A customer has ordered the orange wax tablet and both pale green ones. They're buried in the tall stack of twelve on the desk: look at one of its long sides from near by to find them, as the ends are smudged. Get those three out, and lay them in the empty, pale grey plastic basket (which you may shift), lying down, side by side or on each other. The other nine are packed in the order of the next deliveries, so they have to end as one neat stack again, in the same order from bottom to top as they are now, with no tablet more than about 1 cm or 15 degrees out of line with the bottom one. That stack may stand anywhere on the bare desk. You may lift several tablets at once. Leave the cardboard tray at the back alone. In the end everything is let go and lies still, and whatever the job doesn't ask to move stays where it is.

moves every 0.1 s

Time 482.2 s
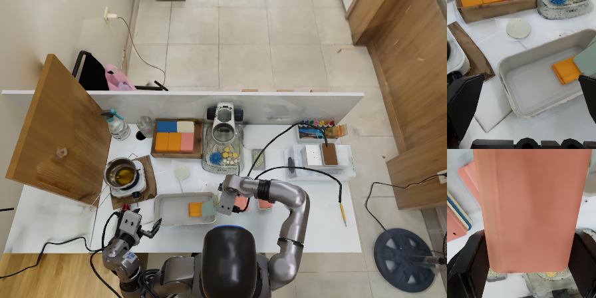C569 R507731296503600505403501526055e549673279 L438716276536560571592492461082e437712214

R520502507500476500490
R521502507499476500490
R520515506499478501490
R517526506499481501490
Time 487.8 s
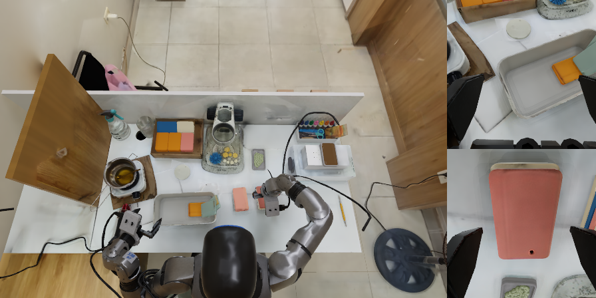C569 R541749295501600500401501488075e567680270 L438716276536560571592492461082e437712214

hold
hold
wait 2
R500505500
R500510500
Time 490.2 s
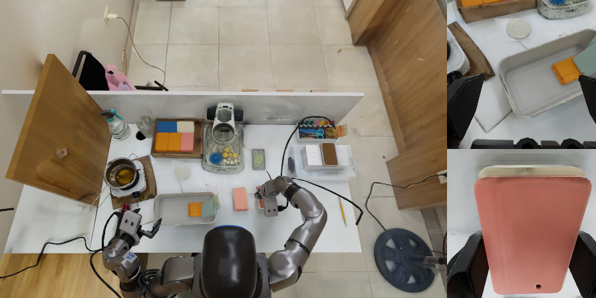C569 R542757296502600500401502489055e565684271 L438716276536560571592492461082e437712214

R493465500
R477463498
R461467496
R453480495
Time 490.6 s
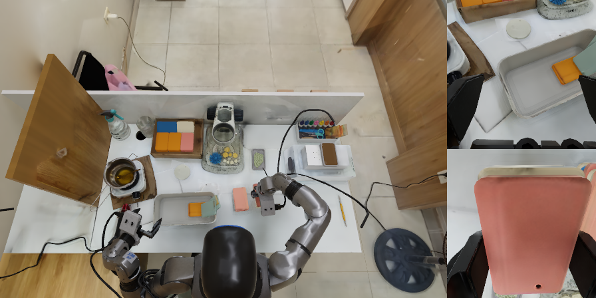C569 R535745295502600500401502488055e565679272 L438716276536560571592492461082e437712214

R455489496
R462495497
R476496500e491507505
R481498501e493508504
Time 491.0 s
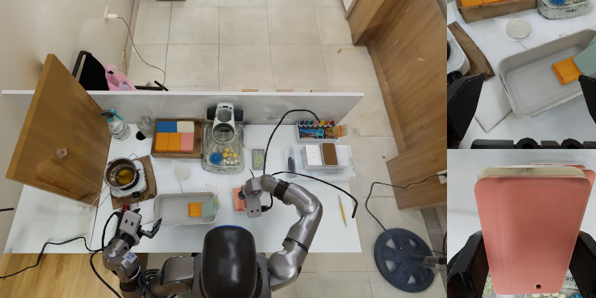C569 R524744293502600500401502488055e560680275 L438716276536560571592492461082e437712214

R482500501
R481501501
R484501500
R487501500
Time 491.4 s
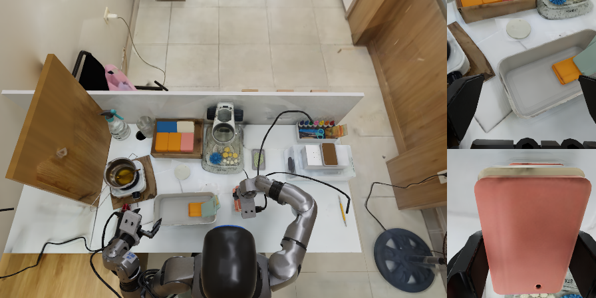C569 R519745293502600500401502487055e557682276 L438716276536560571592492461082e437712214

R489500500
R493503501
R495505501
R497507501
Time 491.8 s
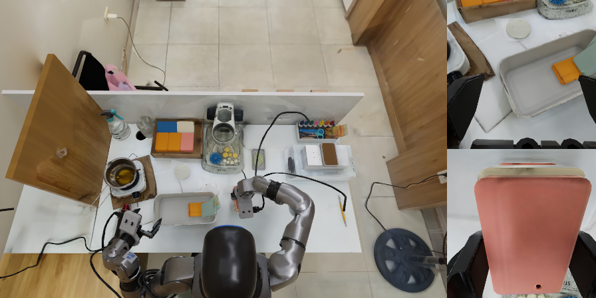C569 R517746293502600500401502489055e556683277 L438716276536560571592492461082e437712214

R497507501
R498505500
R498502500
R498500500
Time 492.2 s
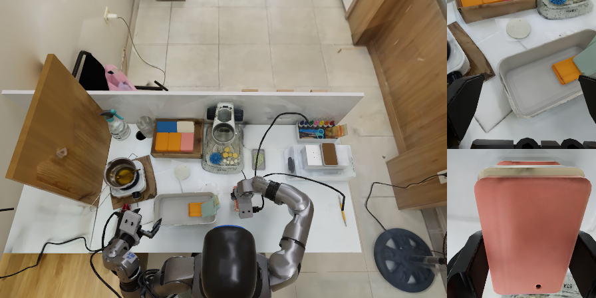C569 R517748293502600500401502489055e555684277 L438716276536560571592492461082e437712214

R498500500
R498500500
R498500500
R498500500
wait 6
R500501500
R500503500
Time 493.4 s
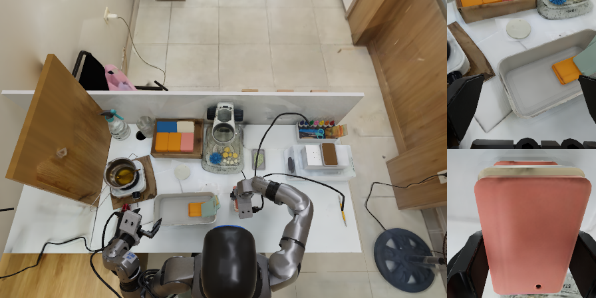C569 R517748293501600500401501489055e555685277 L438716276536560571592492461082e437712214

R500503500
hold
R501500500500500500517
R501500499500500500517
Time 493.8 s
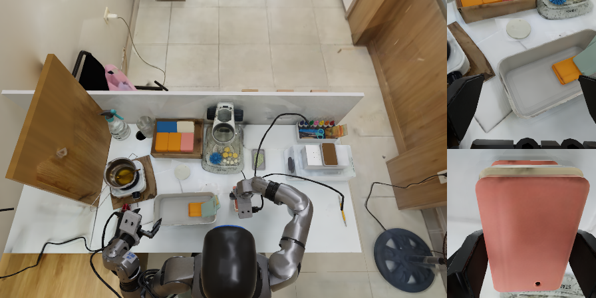C569 R517748294501600500401501489058e555685277 L438716276536560571592492461082e437712214

R501500499500500500513
hold
hold
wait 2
R500492500
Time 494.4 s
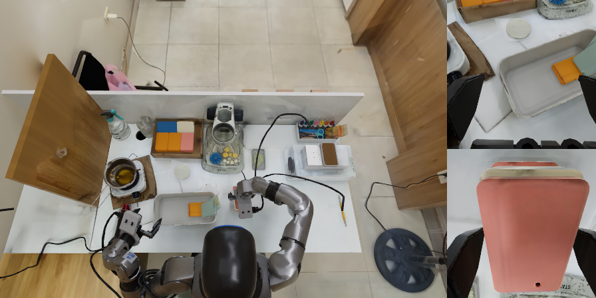C569 R517748293501600500401501488071e555684276 L438716276536560571592492461082e437712214

R500484500
R498465499500502500500
R495451499501503501500
R488456497501511501500
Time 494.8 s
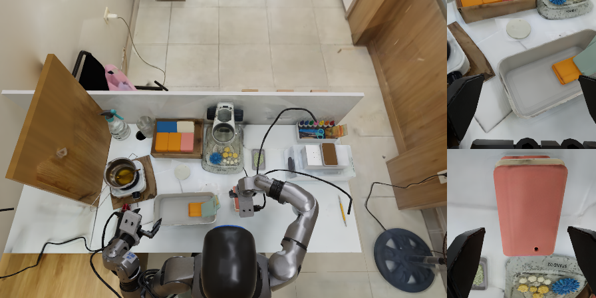C569 R517737294502600502400502492071e557679276 L438716276536560571592492461082e437712214

R482470494501517501500
R479485493502522501500
R479492494503523501500
R479496496504523500500
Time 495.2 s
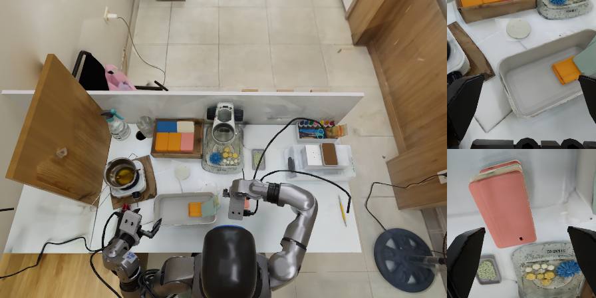C569 R512732292501600503401501513071e556677277 L438716276536560571592492461082e437712214

R479496497504524500500e480493508
R480496497504524499500e477491508
R483498496503525499500
R484501495502525498500
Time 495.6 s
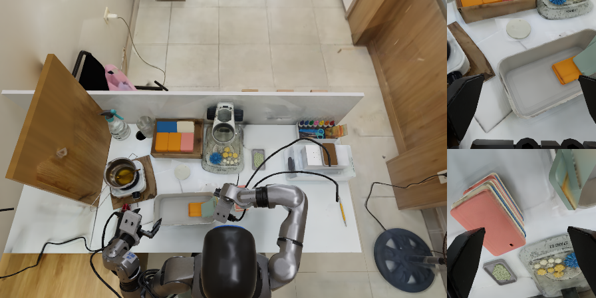C569 R504731290504600507409501542071e547676280 L438716276536560571592492461082e437712214

R483499497504525498500
R483497498504524498500
R483497498504525498500
R483497499503525498500e467495500
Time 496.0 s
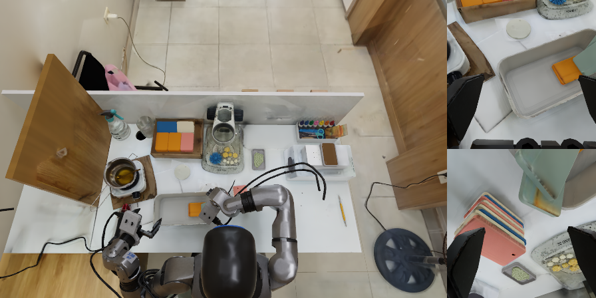C569 R497731288509599509424501564071e536677281 L438716276536560571592492461082e437712214

R483497499503525498500e465495498
R484497499503525497500
R485499498503526497500
R483498498503526497500
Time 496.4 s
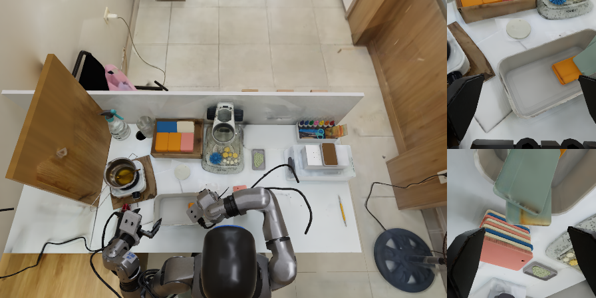C569 R491731286515598509444501583071e524676279 L438716276536560571592492461082e437712214

R483497499503526498500
R483497498502525497500
R483497498502525497500
R484499498501525497500
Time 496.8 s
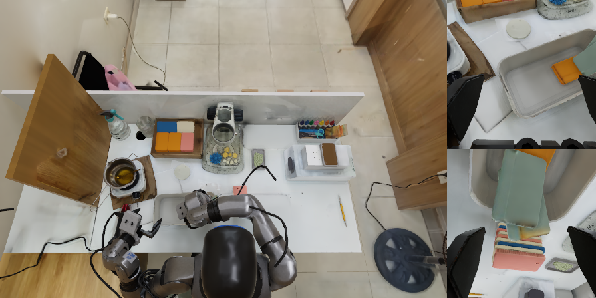C569 R485731284521598506469501595071e513677273 L438716276536560571592492461082e437712214

R485501498501526497500
R492508501501520498500e477503482
R498513502502513498500e486505488
R503516504501508499500
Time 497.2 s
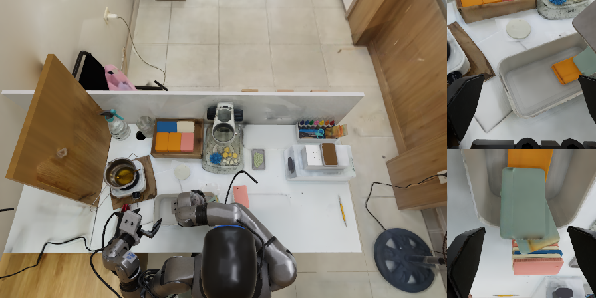C569 R482734283524597501490501599071e505679268 L438716276536560571592492461082e437712214

R502514502501504499500
R502512503501503499500
R502508503
R502507503
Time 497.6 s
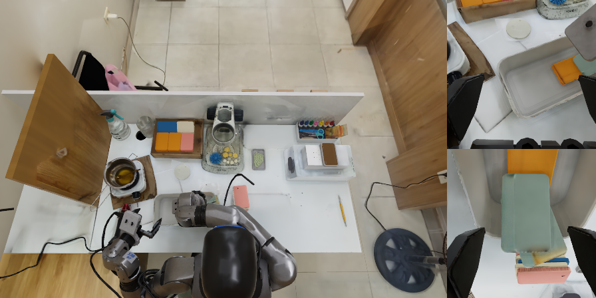C569 R482737283524597500493502600071e504682266 L438716276536560571592492461082e437712214

R503507504
R504509504
R503508504
R502505503
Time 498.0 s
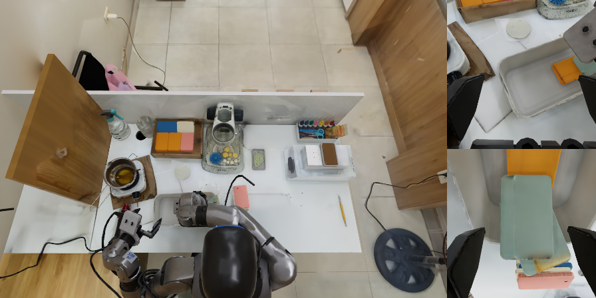C569 R483740283524597499494502600071e505683266 L438716276536560571592492461082e437712214

R502502504
R502501503
R502501503
R502501503
R502501503
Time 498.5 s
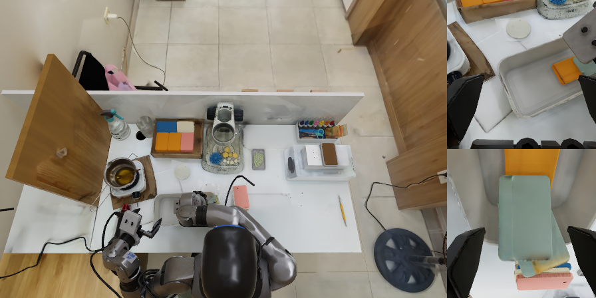C569 R483740283524597500494502600071e505684266 L438716276536560571592492461082e437712214

R501500502
hold
hold
hold
R501505500500501499500
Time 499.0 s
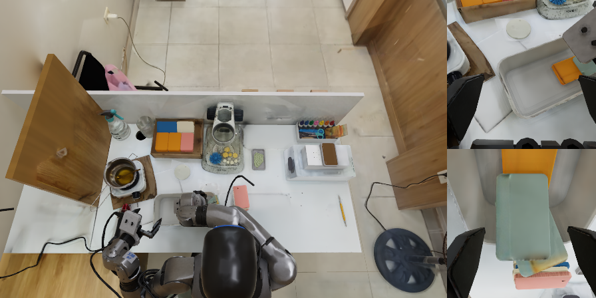C569 R483740284525597501493500600071e505684266 L438716276536560571592492461082e437712214

R503510500
R505515500499502499496
R505516501
R504513502499502500500
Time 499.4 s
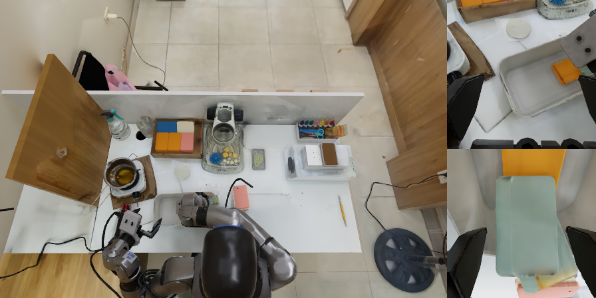C569 R484745283525597499495502600068e505687265 L438716276536560571592492461082e437712214

R503510501
R502505501500501500495
R501502500500500500495
hold
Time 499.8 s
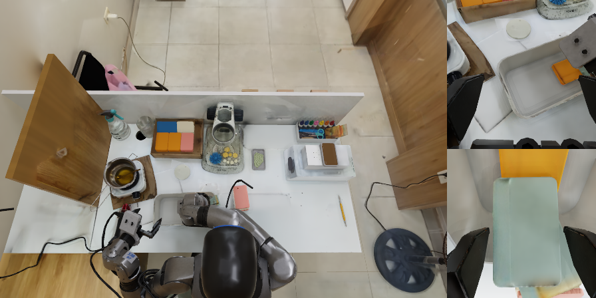C569 R485747283525597499496502600064e505688265 L438716276536560571592492461082e437712214

hold
hold
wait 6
R500501500500500500480
R500501500500500500480
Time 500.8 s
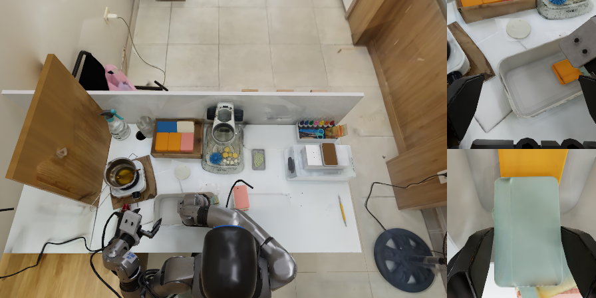C569 R485747283525597499496502600055e505688265 L438716276536560571592492461082e437712214

R500500500500500500489
R499500500500500500490
R499500500500500500490
R500500500
R496496500
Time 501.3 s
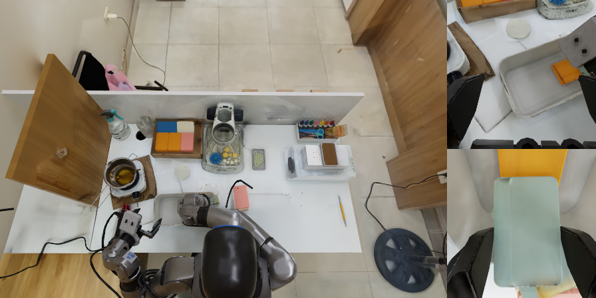C569 R485747283525597499497502600055e505688265 L438716276536560571592492461082e437712214

R492491500500499502490
R488491502501500507490
R486494500500501513490
R482497500500501519490
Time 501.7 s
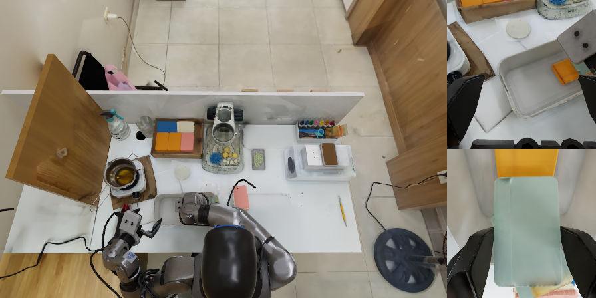C569 R482745284519598500496501600055e506687266 L438716276536560571592492461082e437712214

R479498499499500523490
R476498499500499525490
R475497501501499526490
R476498501502499526490
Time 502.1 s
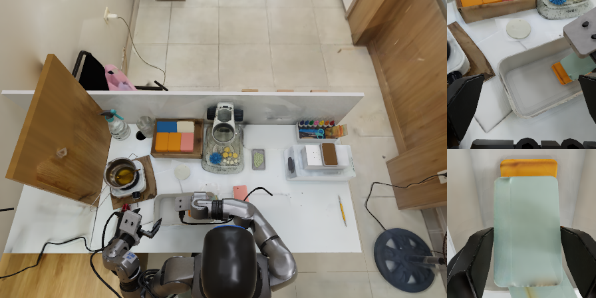C569 R477747284490599496498504600055e516695271 L438716276536560571592492461082e437712214

R477499502502499527490
R477500502503498527490
R479499503503498525490e524517498
R482497503503498519490e517510499
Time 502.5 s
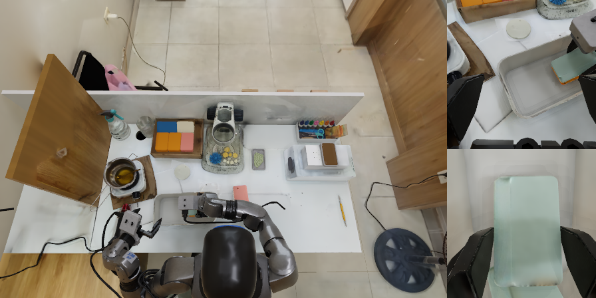C569 R473750285467595498498501600055e525703271 L438716276536560571592492461082e437712214

R483496499500498517490
R485499496500498516490
R487499499500499516490
R488497500501499513490
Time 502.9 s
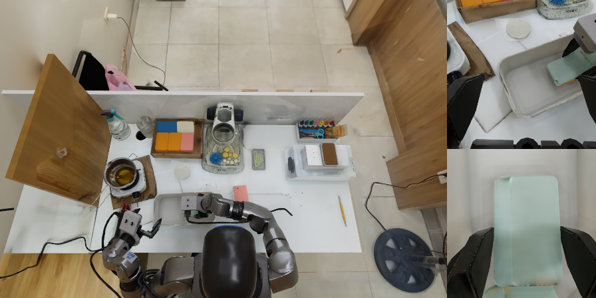C569 R470752284451587496497503600055e530707269 L438716276536560571592492461082e437712214

R487495501501498512490
R489496502502499512490
R491495501501499509490
R493494501501499506490
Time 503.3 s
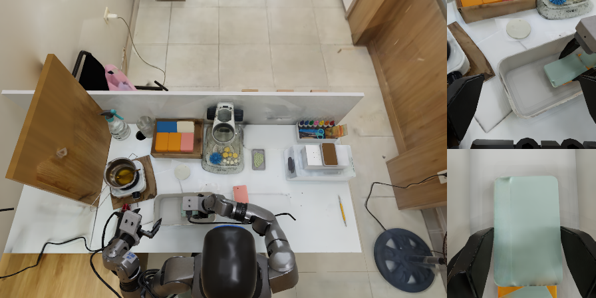C569 R469753284444583496497502600055e533709268 L438716276536560571592492461082e437712214

R493493501501499504490
R494493501501499503490
R496494501
R496494500
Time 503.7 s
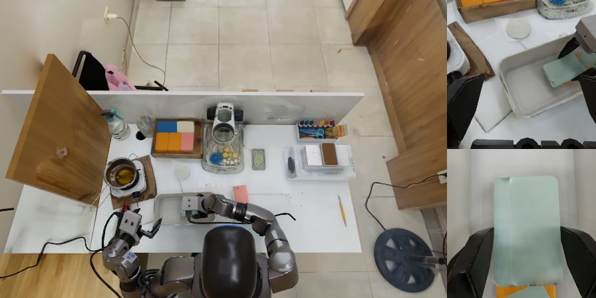C569 R468753284443582497496502600055e533709268 L438716276536560571592492461082e437712214

R496494500
R497496501
R498497501
R498498500
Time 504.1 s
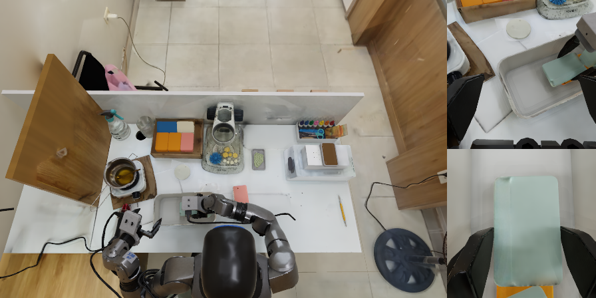C569 R467752284442581497496501600055e533709268 L438716276536560571592492461082e437712214

hold
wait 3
R501505500
R501510500
R502513500
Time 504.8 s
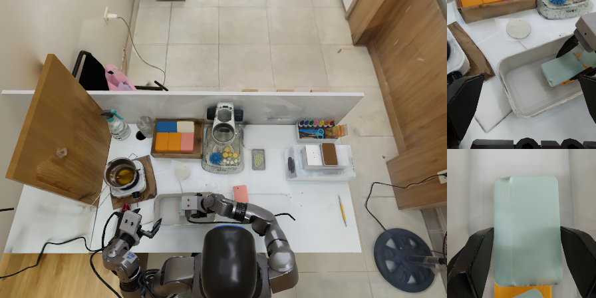C569 R467752285441581497496500600055e533709268 L438716276536560571592492461082e437712214

R503515498
R502510498
R502507498
R501504498499500500514
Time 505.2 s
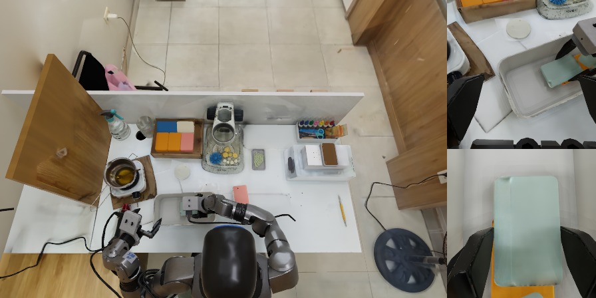C569 R467755285441581497496500600055e533710267 L438716276536560571592492461082e437712214

R501503498499500500510
R501504498499500500506
R502504498
R501503498
